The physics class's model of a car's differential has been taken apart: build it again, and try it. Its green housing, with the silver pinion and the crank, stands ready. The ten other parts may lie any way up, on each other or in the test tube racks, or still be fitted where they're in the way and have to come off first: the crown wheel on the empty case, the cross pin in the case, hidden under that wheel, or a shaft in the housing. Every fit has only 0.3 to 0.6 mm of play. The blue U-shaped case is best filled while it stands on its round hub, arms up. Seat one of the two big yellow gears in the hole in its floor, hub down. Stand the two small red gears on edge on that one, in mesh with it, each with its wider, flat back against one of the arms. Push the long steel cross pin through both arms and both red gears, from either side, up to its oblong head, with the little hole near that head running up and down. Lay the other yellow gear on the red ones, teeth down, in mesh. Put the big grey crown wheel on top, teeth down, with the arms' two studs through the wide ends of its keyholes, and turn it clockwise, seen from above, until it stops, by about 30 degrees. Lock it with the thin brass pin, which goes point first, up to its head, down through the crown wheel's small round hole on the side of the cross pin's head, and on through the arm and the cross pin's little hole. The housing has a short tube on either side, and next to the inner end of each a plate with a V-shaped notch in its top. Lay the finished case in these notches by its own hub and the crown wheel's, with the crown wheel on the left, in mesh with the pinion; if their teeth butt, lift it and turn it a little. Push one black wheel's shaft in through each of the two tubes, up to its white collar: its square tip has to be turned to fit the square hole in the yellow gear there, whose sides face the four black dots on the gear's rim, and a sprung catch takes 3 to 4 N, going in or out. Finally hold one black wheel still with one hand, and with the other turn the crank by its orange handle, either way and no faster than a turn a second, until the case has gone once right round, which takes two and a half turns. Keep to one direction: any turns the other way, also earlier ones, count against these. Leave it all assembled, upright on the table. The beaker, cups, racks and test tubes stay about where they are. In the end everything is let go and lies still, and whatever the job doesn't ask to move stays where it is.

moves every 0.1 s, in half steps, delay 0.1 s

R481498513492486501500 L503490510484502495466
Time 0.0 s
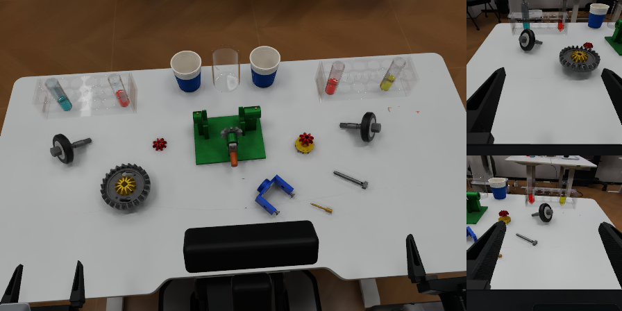C563 R584658295490497600599496509094 L417669284493506600600502507095

R462500527482472503500 L506480521467504491466
R430504545468456502500 L513474545449506488479
R407508555458446499500 L517474566437508485500
R415520560458456497500 L513492591431500489500
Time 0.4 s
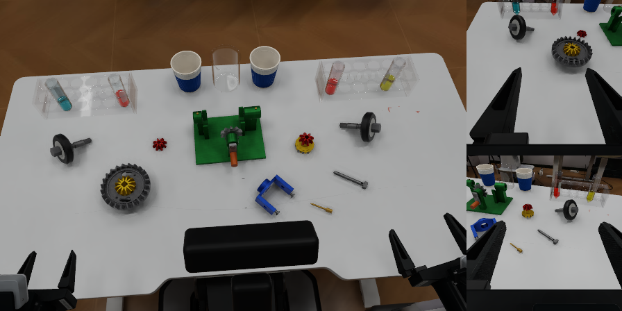C563 R573657301467510594594499533094 L419665289498530595600496503062

R437522541470474496500 L515500565456502495500
R405530535469460492500 L542512573454516496500
R381544541467452487500 L537532595442504498500
R389566560465466481500 L541552619436502499500
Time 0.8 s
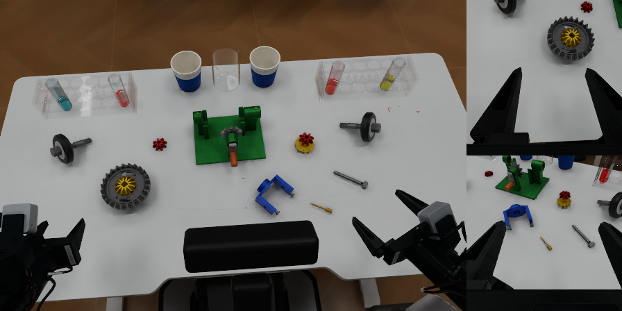C563 R557660310446530579584506555094 L422665304501562578600492505062

R394588552470470476500 L548580606438504503500
R402596549474474474500 L547592594443502506500
R415608542478478472500 L543588571455502507500
R423612536482482475500 L536578555465502505500
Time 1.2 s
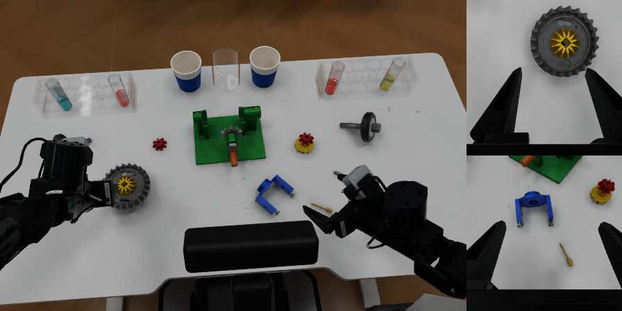C563 R538676321440551561573504568094 L431679325500587549600496508062

R440604521484486479500 L526556532476502504500
R453592512487488481500 L518540521484502503500
R467564506493490485500 L510520507492500501500
R476546500495492492500 L504506500
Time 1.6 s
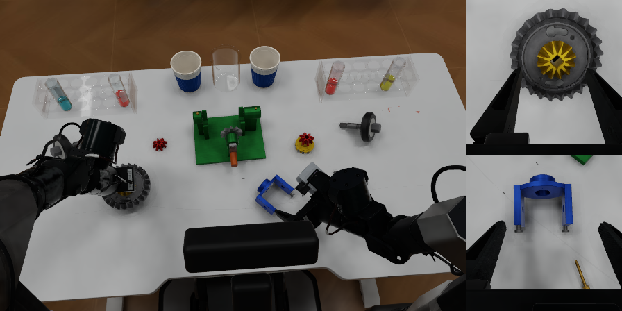C563 R527694326442564550567501575094 L435689331498594535600499508062

R488524497496496496500
R494508498
R496502498
R496502498
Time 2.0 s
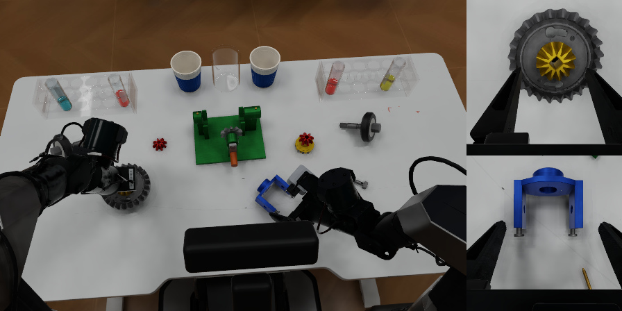C563 R525698327443566548565500576094 L435690331498594534600499508062

R498504496
R498502496
hold
hold
hold
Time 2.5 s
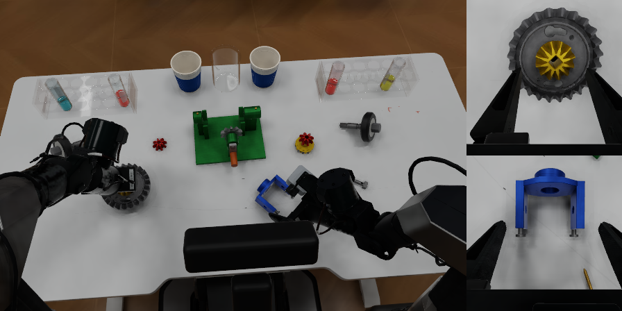C563 R524697326443566548565500576094 L435690331498594534600500508062

hold
R492512505
R483524509498500498500
R481530513
R481526515
R485518513
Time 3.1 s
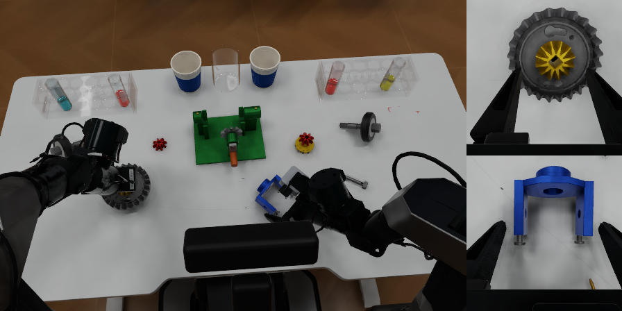C563 R522702328444568547564500577094 L435690331498594534600500508062

R489512507
R494504504
R496500504
hold
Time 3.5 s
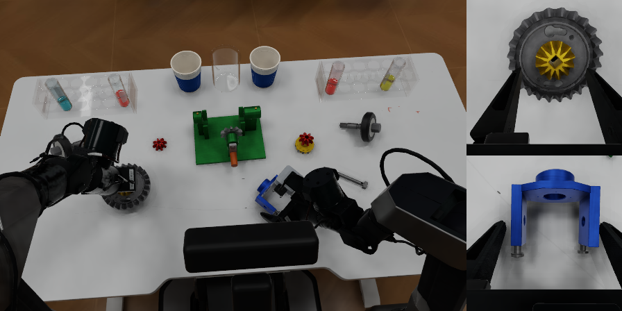C563 R520704329444568547564500577094 L435690331498594534600500508062

hold
hold
R500500502500500502460
R500500502500500502460
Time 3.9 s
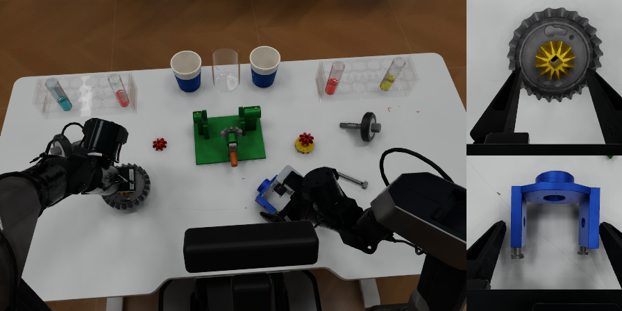C563 R520704329444568547564500577087 L435690331498594534600500508062

R502502500500500500460
R500502498498500500460
R500500500498500500460
R500500500500500500460
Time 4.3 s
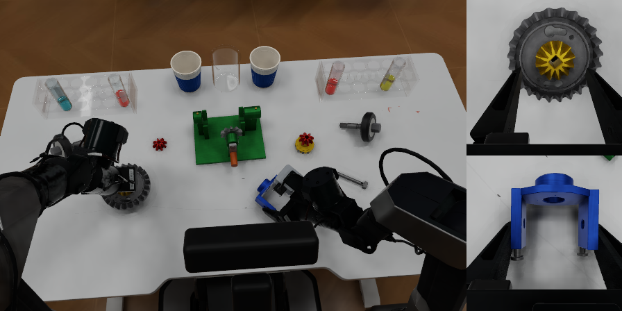C563 R520704329443567547564500577073 L435690331498594534600500508062

hold
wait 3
R500480500
R500460500
R494456506515488487490
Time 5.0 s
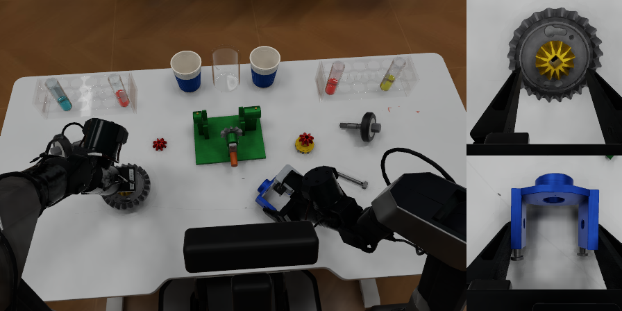C563 R521703329445569546564500577073 L435690331498594534600500508062

R483458515530474476490
R471464514539458459490
R467464515548450448490
R463456513550444446490
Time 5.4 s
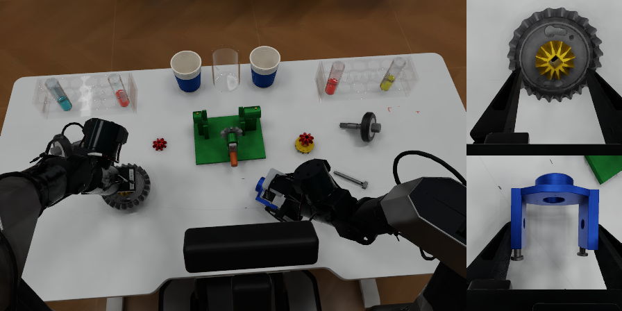C563 R520699330451573548547476585073 L435690331498594534600500508062

R463456507549440442490
R463460505545442437490
R460464503543442435490
R458472499539442431490
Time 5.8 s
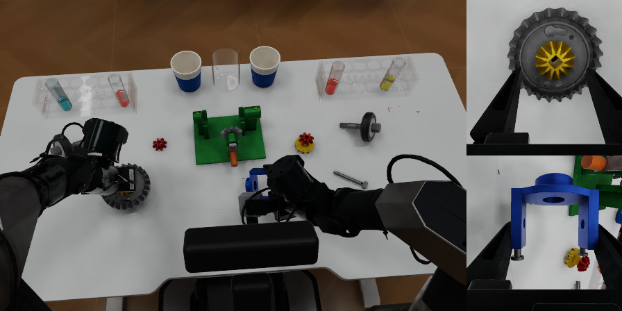C563 R514691332465575556481436574073 L435690331498594534600500508062

R456480495536444429490
R451490490534446426490
R449498488532448424490
R447506482528450424490
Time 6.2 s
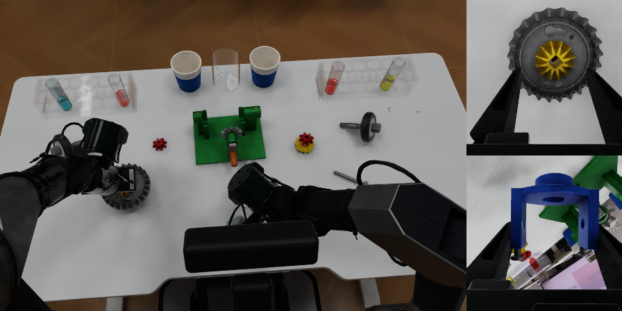C563 R507689332483574565423449538073 L435690331498594534600500508062

R447510480526452426490
R453510480523460440490
R459508481518470453490
R475514486512482473490
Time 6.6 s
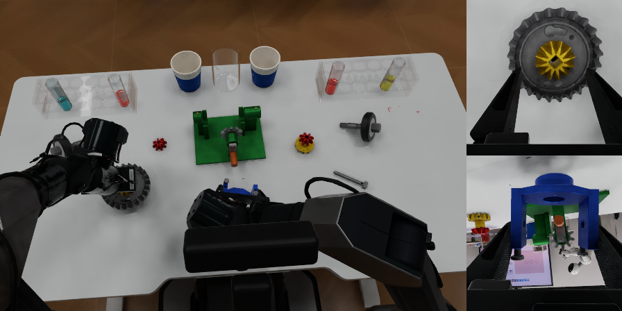C563 R499692328497567574400492504073 L435690331498594534600500508062

R485520493507492490490
R494512498
hold
R498494500
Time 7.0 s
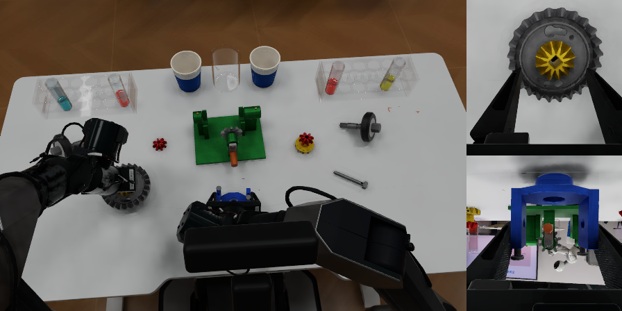C563 R496695327499565576400500499073 L435690331498594534600500508062

R498494500
R498494500
R498494500
R498494500
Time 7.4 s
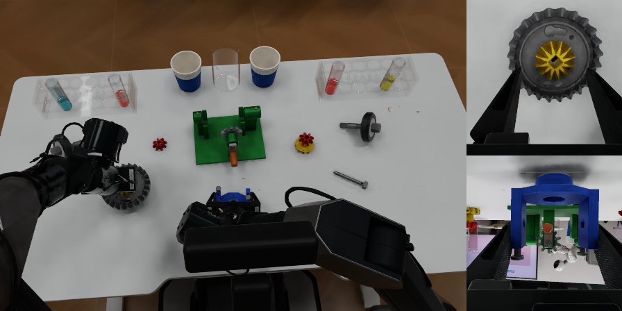C563 R496695327499564576400500499073 L435690331498594534600500508062

hold
hold
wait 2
R502504500498498498490
R502508500
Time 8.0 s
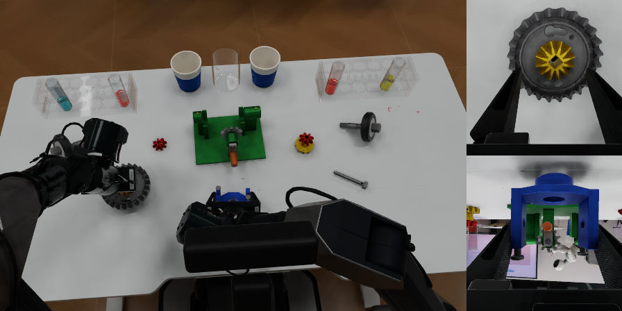C563 R496695327499564577400500498073 L435690331498594534600500508062

R502510502
R502510502
R502510502
R502512502
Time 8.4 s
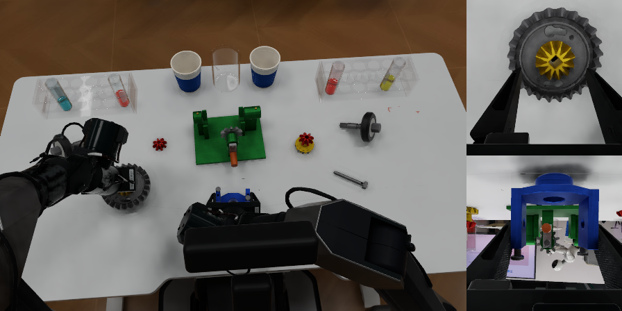C563 R496695327498564577400500497073 L435690331498594534600500508062

R502514502
R502514502
R502510502
R502508500
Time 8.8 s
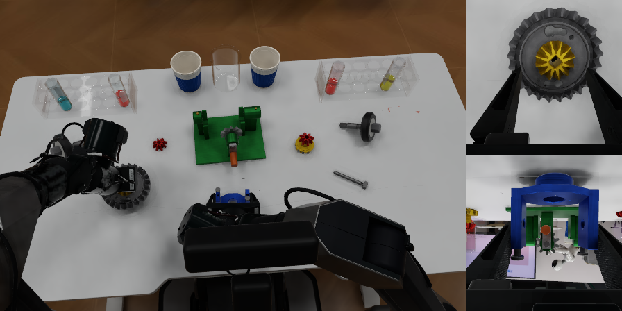C563 R496696327498564577400500497073 L435690331498594534600500508062

R502508500
R502508500
R502508500
R502508500
R502506500
R502506500
R502506500
R502506500
R502506500
R500500500
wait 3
R498500500500500502514
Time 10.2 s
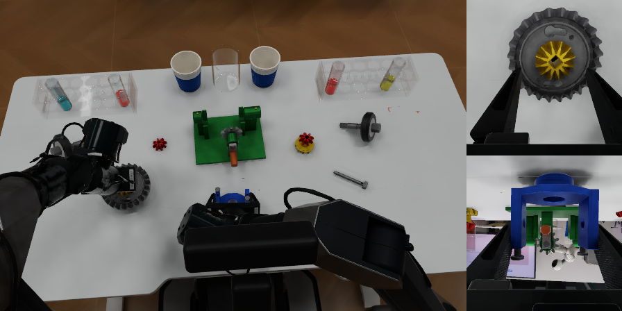C563 R496696327498564577400500497073 L435690331498594534600500508062

R498500500500500502514
R500500500500500500511
R500492502
R500490502
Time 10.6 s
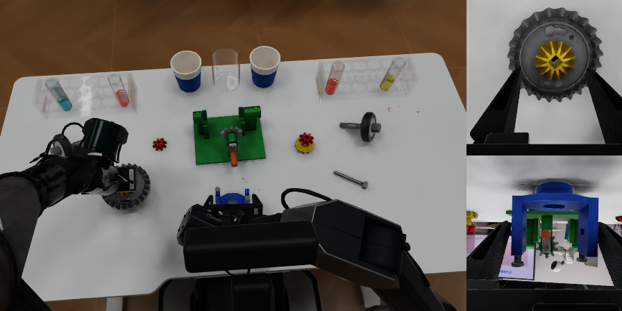C563 R496698327498565576400501497085 L435690331498594534600500508062

R500492502
R500494502
hold
hold
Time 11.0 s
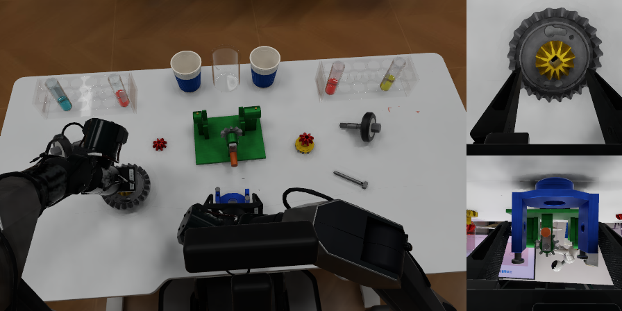C563 R496697327498565576400501497085 L435690331498594534600500508062

hold
L504514502500502500500
L506526504
L504532504498502502500
L502532506
L500524506
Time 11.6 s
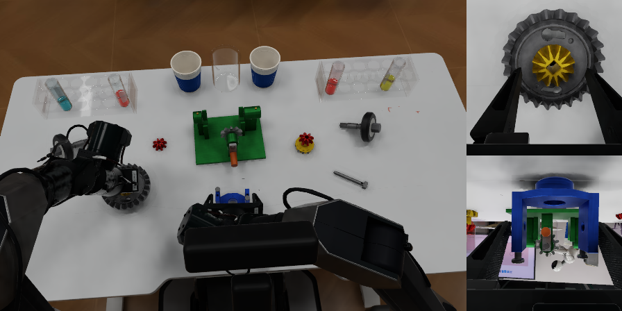C563 R496697327498565576400500497085 L436693332498594534600500507062

L500518504
L498510500
L498504500
hold
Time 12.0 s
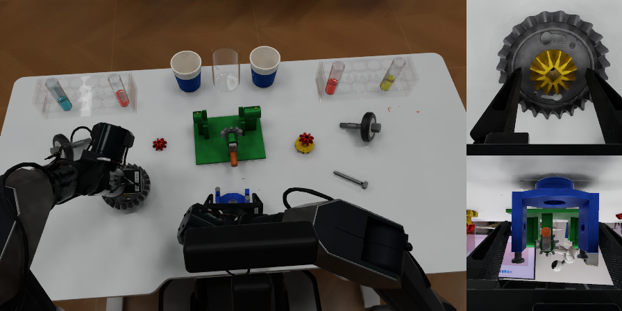C563 R496697327498565576400500497085 L436696333498594534600500507062

hold
L500502500500500500460
L500502500500500500460
L500502500500500500460
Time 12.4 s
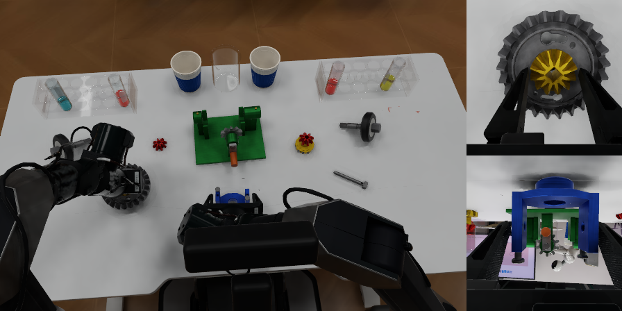C563 R496697327498565576400500497085 L436696333497594534600500507046

L500500500500500500460
L500500500500500500460
L500502500500500500460
hold
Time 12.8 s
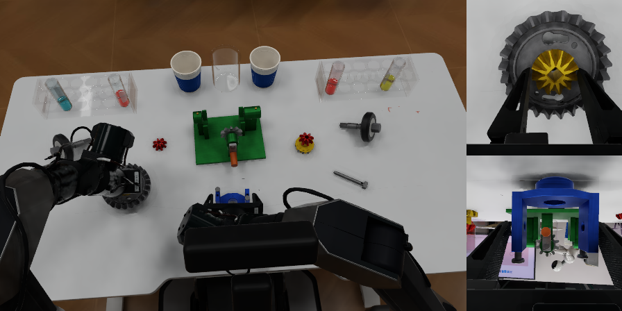C563 R496697327498565576400500497085 L436696333497594534600500507045

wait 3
R499494492 L500496500
R499488484 L500490500
R500478474 L500484500
R497470464 L500478502
R495470465 L500470502
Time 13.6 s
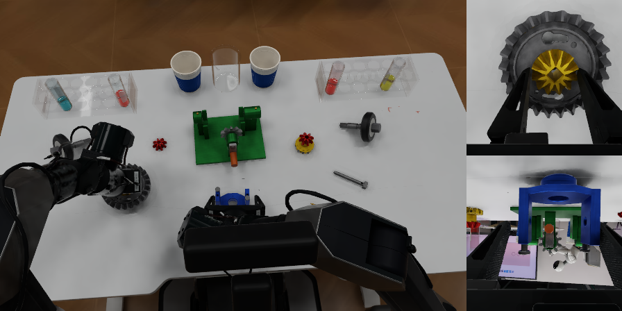C563 R497694324499565576400501498085 L436695333497594533600501507045

R494476469 L502464502
R495486482 L502472502
R495494490 L500486502
R496498496 L500492502
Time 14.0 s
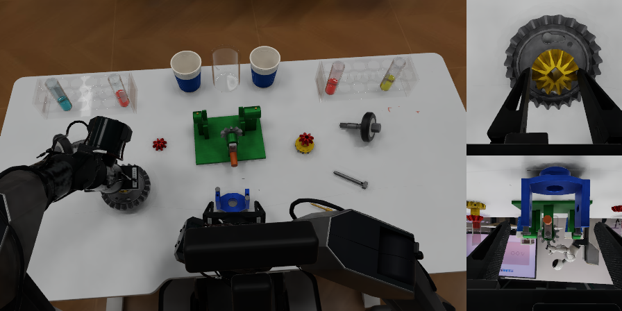C563 R497691320499565576400501498085 L436691333497594533600501507045

R496500496 L500494502
R498500496 L500494502
R498500496 L500494500
L500494500
hold
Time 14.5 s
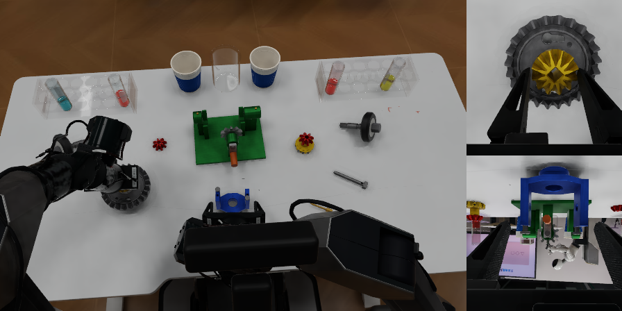C563 R496691320498565576400500497085 L436691333497594533600501507045

hold
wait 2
R512484505497508512500 L500480498
R523470508492518523500 L500458498502500498490
R538460521487526535500 L518454503504514498490
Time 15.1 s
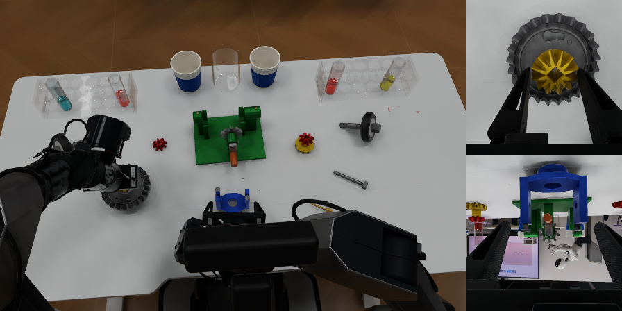C563 R497689320497565576400494501085 L436688332497594533600501507045

R550462534485534543500 L534462507504526498490
R565470545480546553500 L568472507502550500490
R570480550477552558500 L594476509500570502490
R578486550475558562500 L618478503500586502490
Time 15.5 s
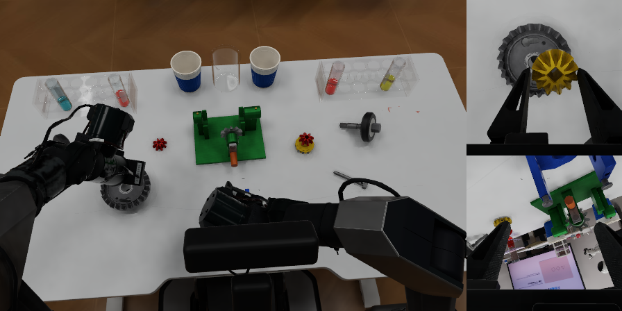C563 R506683325492573567412464529085 L445680333506594535598501480045

R583490544475562566500 L629480498500594502490
R583490539475564566500 L635480486502596500490
R584490535475564566500 L636482480504596498490
R582490528475564566500 L627490470504590496490
